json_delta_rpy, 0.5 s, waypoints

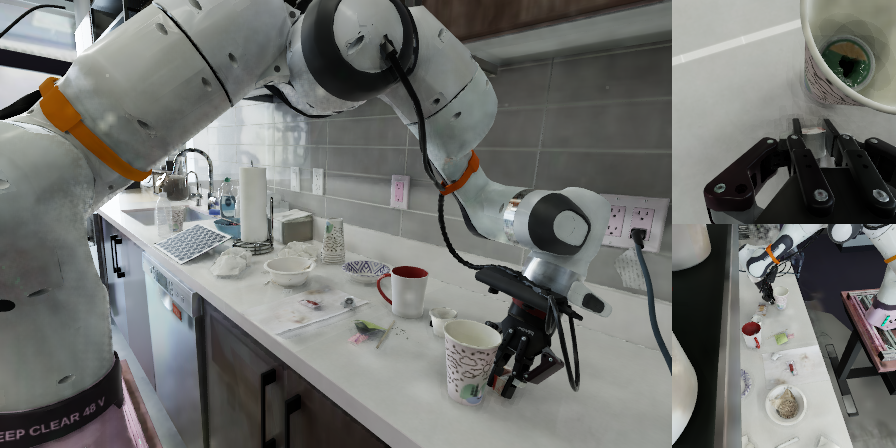R 569 -209 18, -40 11 -91, 26 96 0, 27. Camera 15 -427 396, 63 75 -21, 77 -64 3

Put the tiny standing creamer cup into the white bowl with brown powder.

{"arm": {"position": {"x": 0.1, "y": -2.3, "z": -1.1}, "rotation": {"roll": -0.1, "pitch": -0.3, "yaw": 0.0}, "grip": 0.29}}
